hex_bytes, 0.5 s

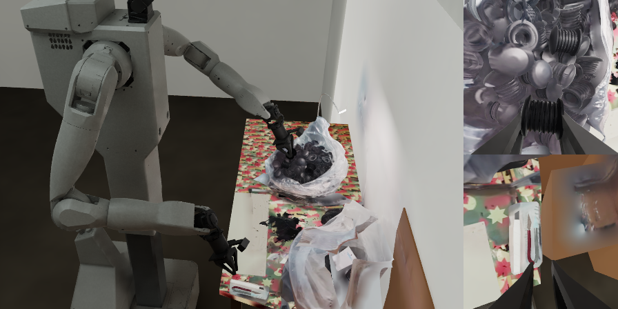R 8 1267 1140, 47 84 -28, -37 -11 -92, 21. L 264 1207 1775, 46 87 -17, -35 0 -94, 35. Base. Camera 1382, 0 56 83, 100 0 0

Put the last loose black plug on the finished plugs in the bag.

7E87EA7FF80A7F5802C4D8067E27F6808803800FFF800800800
